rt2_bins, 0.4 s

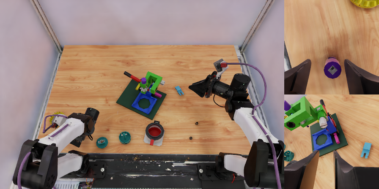R 323 -184 215, 61 78 -17, 68 -62 -40, 27. L 152 365 32, 16 69 -71, 97 -23 -1, 59. Camera -172 22 954, 52 2 -86, 1 -100 -2

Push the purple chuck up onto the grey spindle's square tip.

0 128 128 128 128 128 128 173 127 128 127 128 128 128 86
